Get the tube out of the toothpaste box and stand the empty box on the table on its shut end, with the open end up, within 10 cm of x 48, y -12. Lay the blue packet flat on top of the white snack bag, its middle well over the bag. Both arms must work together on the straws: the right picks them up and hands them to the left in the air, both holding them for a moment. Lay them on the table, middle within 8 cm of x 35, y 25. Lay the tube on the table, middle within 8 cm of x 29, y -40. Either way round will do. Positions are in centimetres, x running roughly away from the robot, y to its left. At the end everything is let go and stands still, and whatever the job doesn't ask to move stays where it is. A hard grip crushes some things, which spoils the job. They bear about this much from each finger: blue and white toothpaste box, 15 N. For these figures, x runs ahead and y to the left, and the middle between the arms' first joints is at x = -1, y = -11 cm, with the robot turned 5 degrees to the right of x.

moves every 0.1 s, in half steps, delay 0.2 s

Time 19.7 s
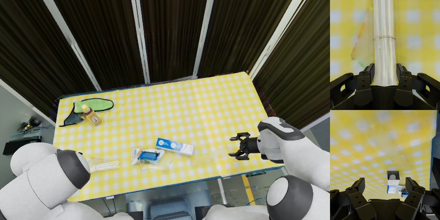C562 R584744319435574516476500403074e580611240 L387772296527596503516499401043e427617257

L496482499500500500528
L494470497500500500520
L500456498500500500511
L508454497
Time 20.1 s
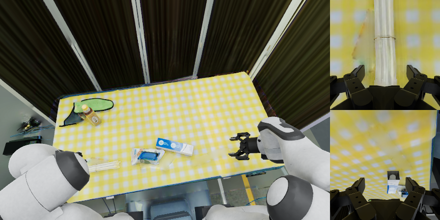C562 R584744319435574516476500403074e580611240 L386770297527596504515499401078e427617254

L531464507499502504500
L547474511501504506500
L563486511501504506500
L567490512499504506500
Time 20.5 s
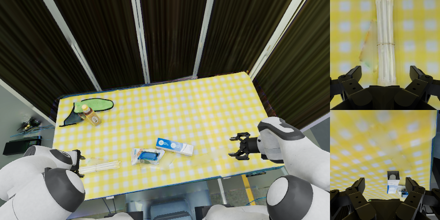C562 R584744319435574516476500403074e580611240 L389761298526597504514500401085e429613243

L567488514499504506500
L567488514501506506500
L567488514501506504500
L567490512501504504500
